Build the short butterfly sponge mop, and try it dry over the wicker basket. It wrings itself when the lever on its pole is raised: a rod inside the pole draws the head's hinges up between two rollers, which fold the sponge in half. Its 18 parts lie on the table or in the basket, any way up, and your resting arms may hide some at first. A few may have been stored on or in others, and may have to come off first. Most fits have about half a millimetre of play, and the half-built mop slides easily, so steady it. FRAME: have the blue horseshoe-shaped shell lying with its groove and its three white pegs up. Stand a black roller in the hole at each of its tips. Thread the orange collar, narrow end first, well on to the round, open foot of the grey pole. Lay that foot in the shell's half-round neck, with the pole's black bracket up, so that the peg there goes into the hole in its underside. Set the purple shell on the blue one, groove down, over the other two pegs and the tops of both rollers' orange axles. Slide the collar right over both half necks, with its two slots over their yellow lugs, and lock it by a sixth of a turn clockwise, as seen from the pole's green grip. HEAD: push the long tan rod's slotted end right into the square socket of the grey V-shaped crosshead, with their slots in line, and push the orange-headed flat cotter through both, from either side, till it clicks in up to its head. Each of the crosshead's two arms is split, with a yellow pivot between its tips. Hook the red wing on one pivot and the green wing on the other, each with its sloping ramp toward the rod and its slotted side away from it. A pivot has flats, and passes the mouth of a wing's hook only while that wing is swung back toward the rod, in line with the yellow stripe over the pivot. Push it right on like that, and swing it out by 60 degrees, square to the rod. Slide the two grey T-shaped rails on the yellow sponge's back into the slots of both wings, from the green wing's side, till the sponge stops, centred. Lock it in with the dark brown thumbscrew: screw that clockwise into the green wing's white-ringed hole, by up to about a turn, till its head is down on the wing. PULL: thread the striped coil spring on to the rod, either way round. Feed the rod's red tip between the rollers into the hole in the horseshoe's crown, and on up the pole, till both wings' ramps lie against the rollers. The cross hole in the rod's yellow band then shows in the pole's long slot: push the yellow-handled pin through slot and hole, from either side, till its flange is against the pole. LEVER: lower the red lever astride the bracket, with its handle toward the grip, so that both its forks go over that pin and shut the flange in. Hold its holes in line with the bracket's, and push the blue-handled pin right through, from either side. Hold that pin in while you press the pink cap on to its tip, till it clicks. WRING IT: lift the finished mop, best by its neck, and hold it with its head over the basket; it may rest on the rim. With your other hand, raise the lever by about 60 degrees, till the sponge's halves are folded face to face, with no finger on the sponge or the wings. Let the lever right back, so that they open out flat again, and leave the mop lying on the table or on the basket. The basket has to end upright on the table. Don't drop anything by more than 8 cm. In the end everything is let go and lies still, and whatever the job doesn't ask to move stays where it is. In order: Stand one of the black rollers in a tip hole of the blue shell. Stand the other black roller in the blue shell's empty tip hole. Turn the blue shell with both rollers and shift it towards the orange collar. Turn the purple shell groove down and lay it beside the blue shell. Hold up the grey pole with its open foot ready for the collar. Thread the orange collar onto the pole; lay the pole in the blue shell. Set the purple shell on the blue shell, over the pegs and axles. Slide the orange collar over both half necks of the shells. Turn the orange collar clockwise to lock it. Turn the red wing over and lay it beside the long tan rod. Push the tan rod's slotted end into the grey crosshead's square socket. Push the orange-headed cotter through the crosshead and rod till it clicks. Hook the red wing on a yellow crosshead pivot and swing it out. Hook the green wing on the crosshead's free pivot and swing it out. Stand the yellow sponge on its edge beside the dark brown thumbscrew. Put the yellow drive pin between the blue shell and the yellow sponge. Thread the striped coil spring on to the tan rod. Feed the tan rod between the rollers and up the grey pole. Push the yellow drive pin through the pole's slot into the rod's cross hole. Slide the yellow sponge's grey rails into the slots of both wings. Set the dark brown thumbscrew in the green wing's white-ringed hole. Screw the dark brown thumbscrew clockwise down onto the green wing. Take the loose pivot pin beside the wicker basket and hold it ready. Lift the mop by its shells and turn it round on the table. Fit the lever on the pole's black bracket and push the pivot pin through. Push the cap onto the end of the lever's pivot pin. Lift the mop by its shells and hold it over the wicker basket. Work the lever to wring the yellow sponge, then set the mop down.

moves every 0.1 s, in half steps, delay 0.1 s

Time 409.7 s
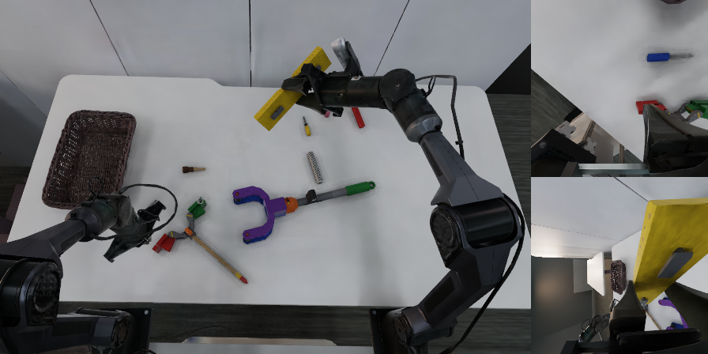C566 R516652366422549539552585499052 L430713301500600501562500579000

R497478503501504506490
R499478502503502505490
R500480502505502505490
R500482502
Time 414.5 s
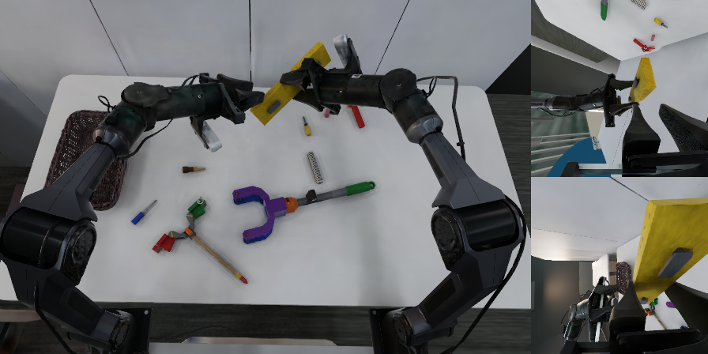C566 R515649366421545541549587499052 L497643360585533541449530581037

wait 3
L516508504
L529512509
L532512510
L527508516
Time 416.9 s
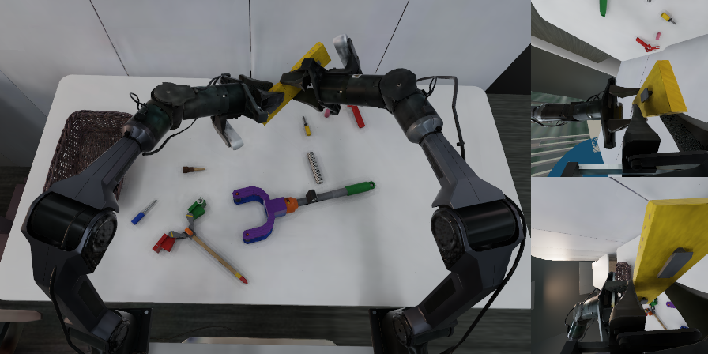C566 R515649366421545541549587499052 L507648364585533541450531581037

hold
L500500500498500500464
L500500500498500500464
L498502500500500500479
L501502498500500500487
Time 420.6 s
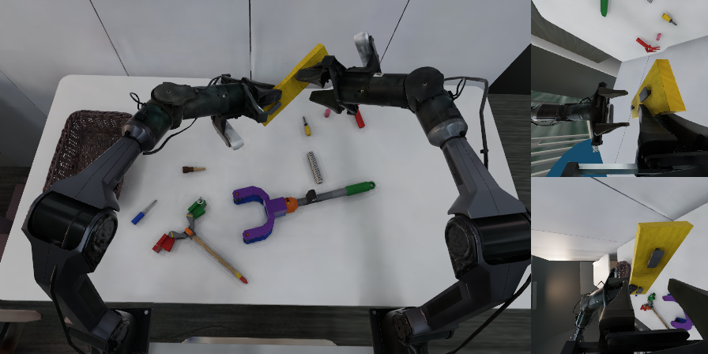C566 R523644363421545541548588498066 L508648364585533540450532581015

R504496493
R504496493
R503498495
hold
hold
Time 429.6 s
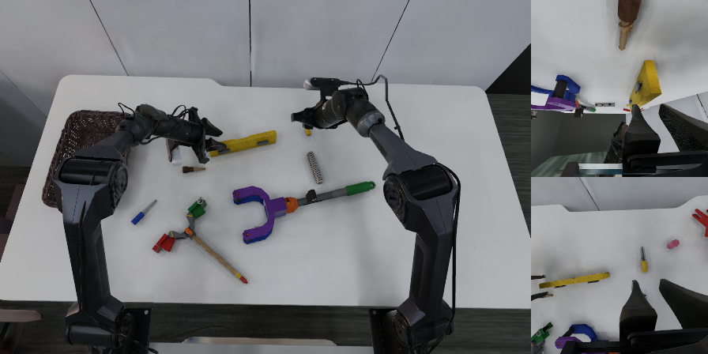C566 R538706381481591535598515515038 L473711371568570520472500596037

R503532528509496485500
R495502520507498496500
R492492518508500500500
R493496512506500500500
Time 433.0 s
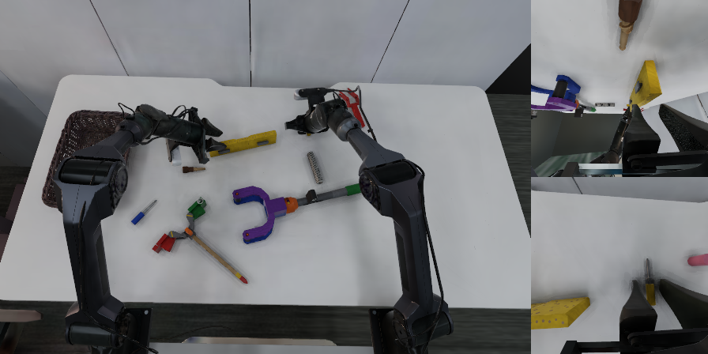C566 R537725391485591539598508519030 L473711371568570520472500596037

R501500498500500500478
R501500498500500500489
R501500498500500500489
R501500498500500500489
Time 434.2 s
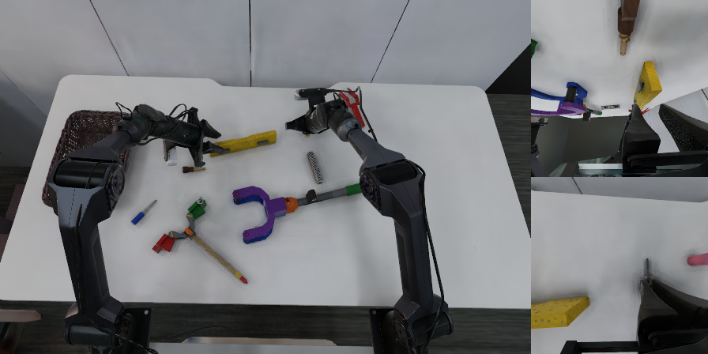C566 R537725391485591539598508519011 L471709367565574518484490598037

L461476460550560541500
L459476463550560541500
L463476462550562541500
L463476462550564541500
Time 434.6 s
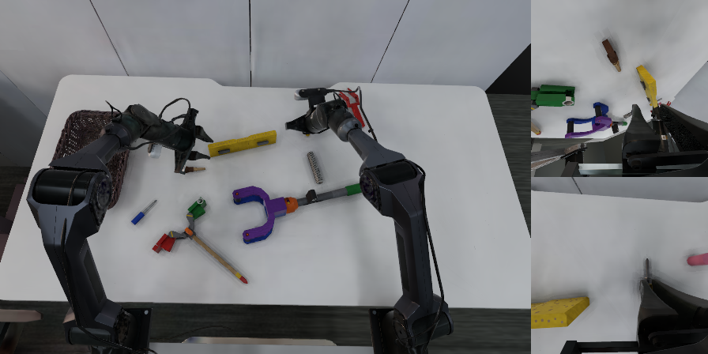C566 R537725391485591539598508519011 L465703360555582518521466591037

L465476461548566541500
L466476463546566542500
L466476463543568540500
L466474463543568540500
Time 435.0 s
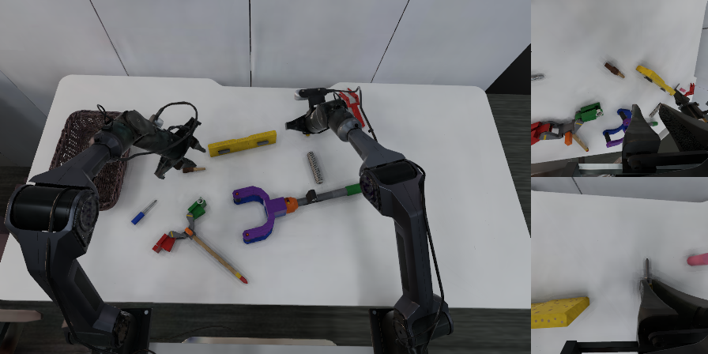C566 R537725391485591539598508519011 L460698351544588520560455566037

L464474464542568541500
L464474466542570541500
L464474466540570543500
L466474465540570543500
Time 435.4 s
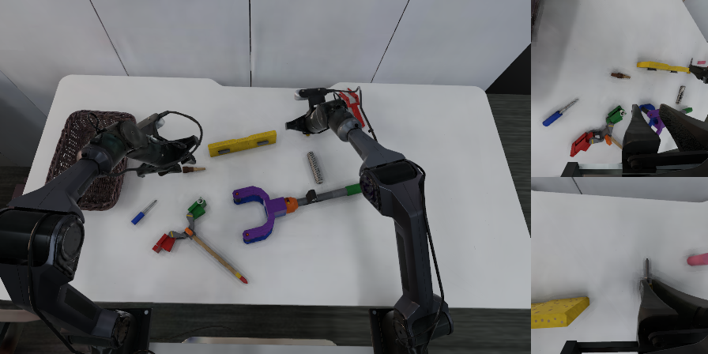C566 R537725391485591539598508519011 L454694343533591524587460528037

L467472467538570544500
L467472467538570542500
L467472469538570542500
L467472469536570544500
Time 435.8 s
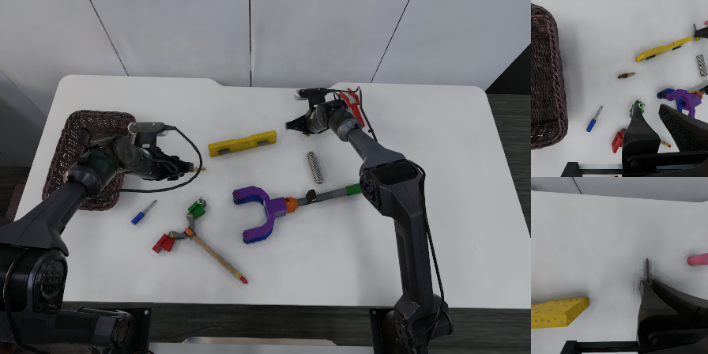C566 R537725391485591539598508519011 L449689335524592531597480486037

L480480485526548530500
L491488498515526517500
L500494506508510506500
L502496510507504502500
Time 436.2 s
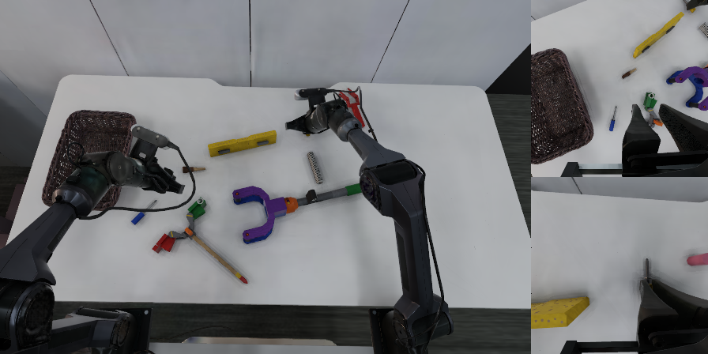C566 R537725391485591539598508519011 L445687330518591536592497460037

L502498510507502502500
L501498510
L500498508
L499498504
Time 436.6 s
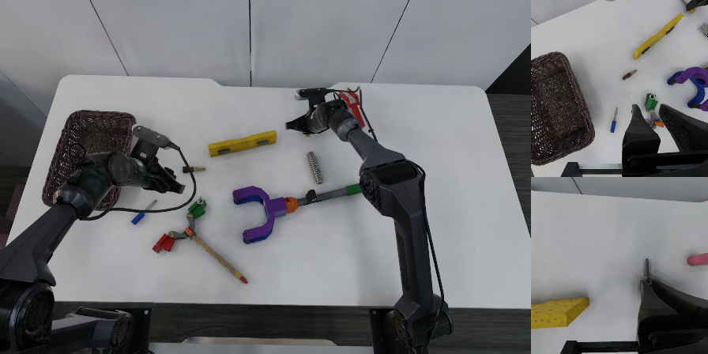C566 R537725391485591539598508519011 L445687331518591538591499460037

hold
hold
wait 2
R500476500
R500450500
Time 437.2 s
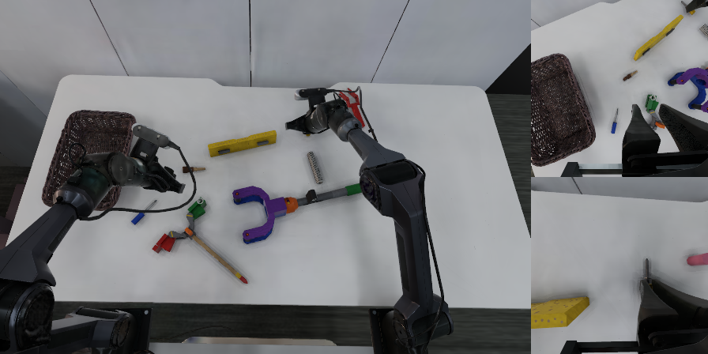C566 R537725391485591539598508519011 L445687332518591538591499460037

R498414500
R497384505
R472384489505504503490
R448396466504508501490
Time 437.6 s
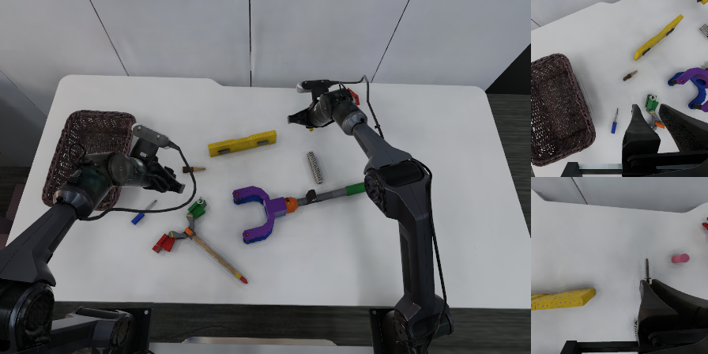C566 R538713389486592537598508518011 L445687332518591538591499459037

R427436451502510501490
R421472442502510500490
R430496444502510500490
R435502447502510500490
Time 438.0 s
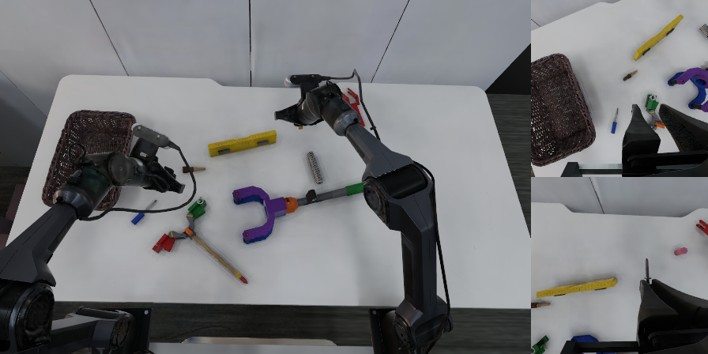C566 R527703381487592538599508513011 L445687332518591538591499459037

R432494453504510501490
R429490458507510502490
R427488457509510502490
R428490452507510502490
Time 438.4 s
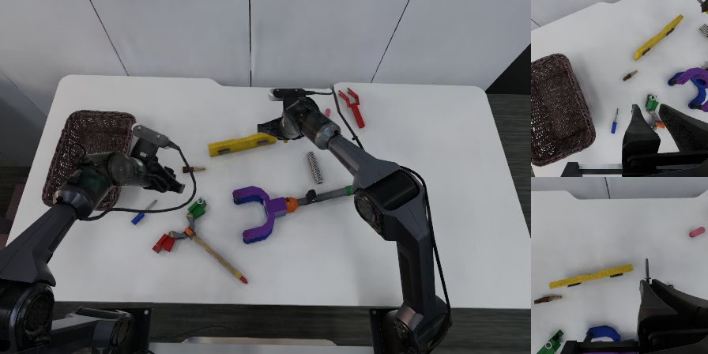C566 R517704371491592537599507507011 L445687332518591538591499459037

R430490452507508502490
R430492452506508500490
R431492450504510501490
R433494449504510499490
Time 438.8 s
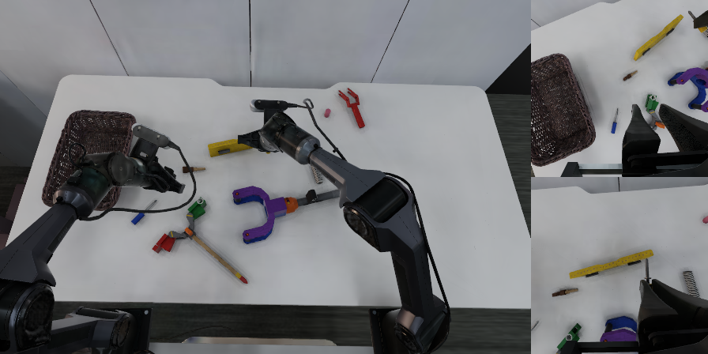C566 R506703362492592539600507503011 L445687332518591538591499459037

R438514452504510499490
R442530459504510499490
R448542466502508500490
R466532480
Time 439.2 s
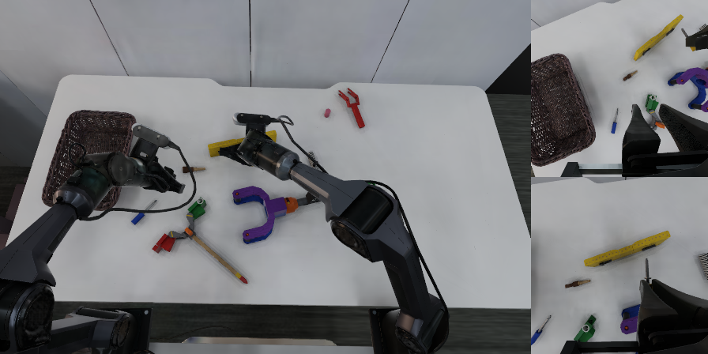C566 R496706353495591540600507497011 L445687332518591538591499459037

R480532493
R489532505
R492536508
R491538506
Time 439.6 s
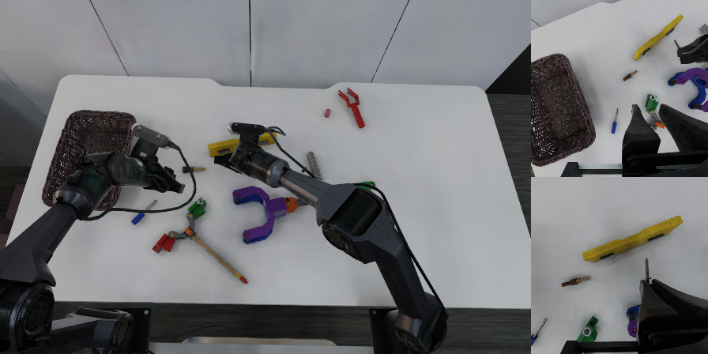C566 R493711351496592539600506495011 L445687332518591538591499459037

R491534504
R491528504
R491524506
R491524506
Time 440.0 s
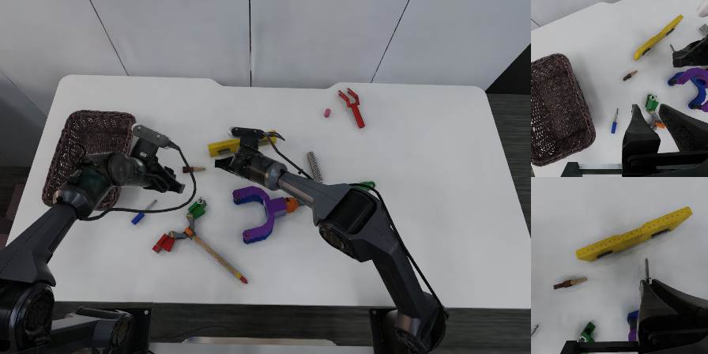C566 R493715351497592540600506495011 L445687332518591538591499459037

R491524504
R493524504
R493518504
R493512506
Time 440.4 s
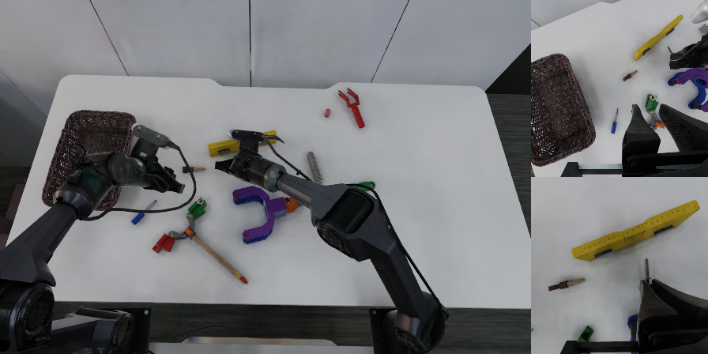C566 R493718351497592540600506495011 L445687332518591538591499459037

R491508506
R491506506
R493506506
R491504506
R493504504
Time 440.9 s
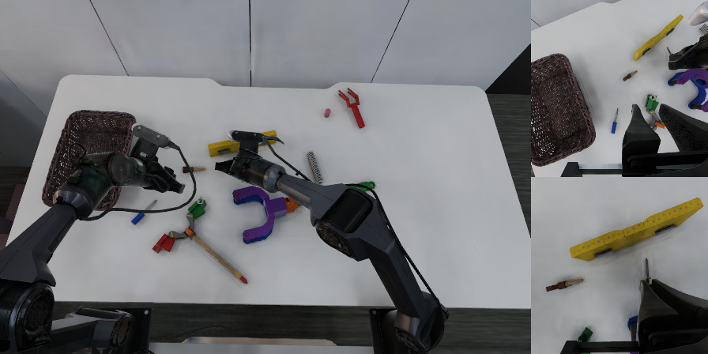C566 R493719351496592540600506495011 L445687332518591538591499459037

R495502503
R494500501
R496498501
R496496501
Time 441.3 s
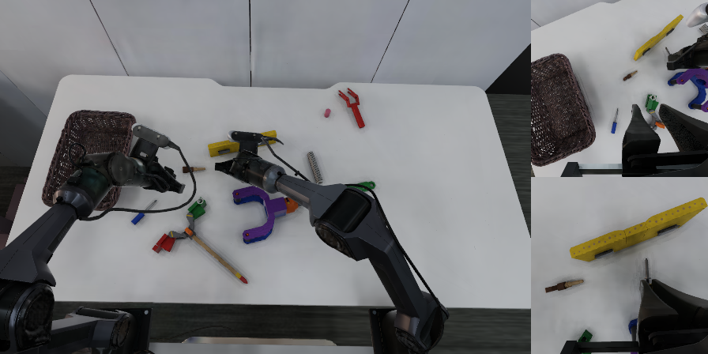C566 R493720351496591541600506495011 L445687332518591538591499459037

R496496501
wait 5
R500508500
R500516500499500502490
R500520500497498503490
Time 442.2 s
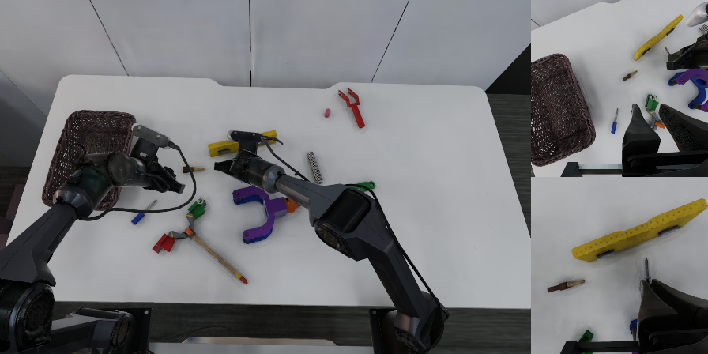C566 R492720351495591541600507496011 L445687332518591538591499459037

R502522501
R506520500
R508524498494500501490
R508524498
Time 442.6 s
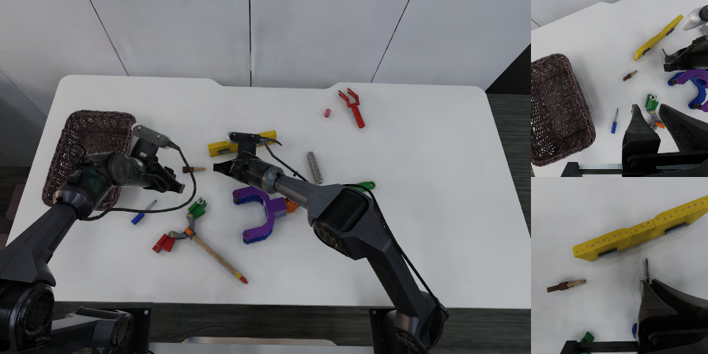C566 R491722352493591541600509497011 L445687332518591538591499459037

R508522498
R510518498
R512514497
R509512496
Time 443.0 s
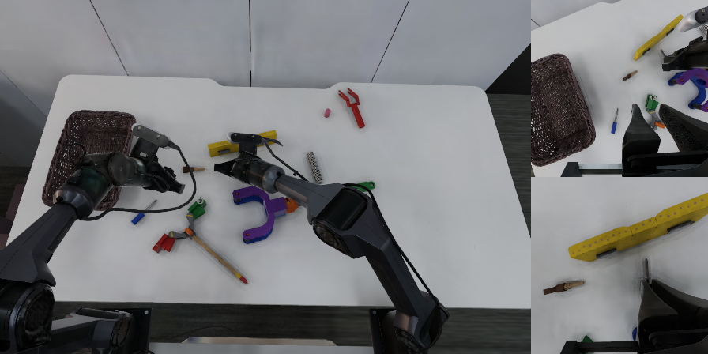C566 R491724352493591540600509497011 L445687332518591538591499459037

R509510496
R509510496
R507508496
R506506499
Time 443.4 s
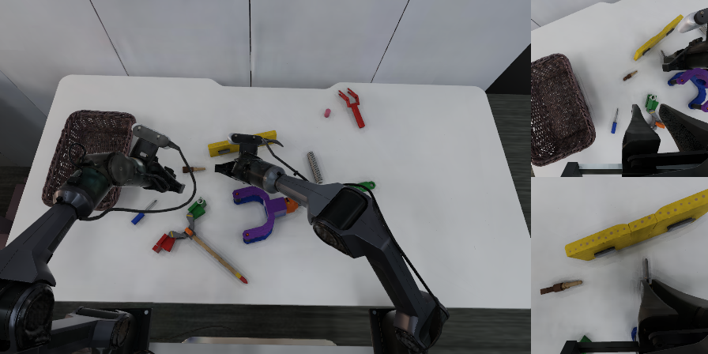C566 R492724352493592539600509497011 L445687332518591538591499459037

R502504500
hold
hold
hold
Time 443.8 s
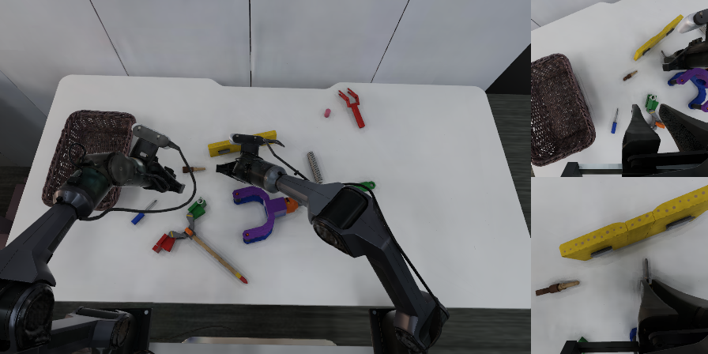C566 R492725352493592539600509496011 L445687332518591538591499459037

R500498500500500500523
R500498500500500500523
R500500500500500500517
R500500500
hold
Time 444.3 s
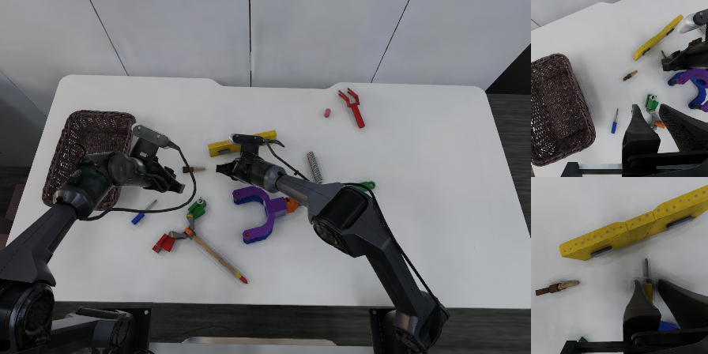C566 R492725352493592539600509496033 L445687332518591538591499459037

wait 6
R500484492 L510482483509526510510
R502468485 L517464469520550522510
R503452481 L524460457524568531500
R500442477 L523466453524574535500
